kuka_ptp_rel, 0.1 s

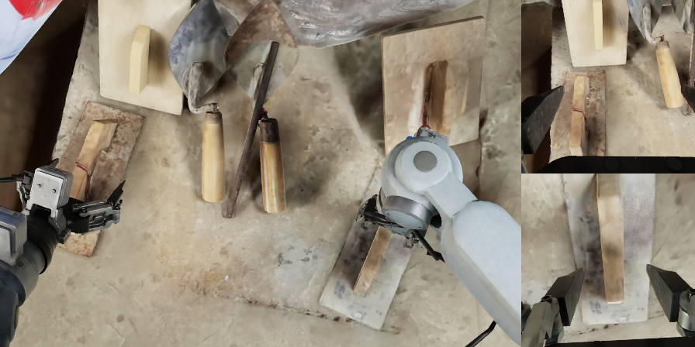R joints -44 70 -15 84 113 -30 83, 382 -115 78, -1 -2 -100, -36 -93 2, 60. L joints 94 -65 -45 -108 -17 23 22, 416 322 221, 78 -22 -58, -26 -97 1, 101. Camera 98 65 1189, 32 2 -95, 6 -100 0

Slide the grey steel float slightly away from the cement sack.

R: PTP_REL {A1 0.02, A2 0.11, A3 -0.33, A4 -0.85, A5 -0.52, A6 -0.02, A7 -1.08}
R: GRIP(55.4)
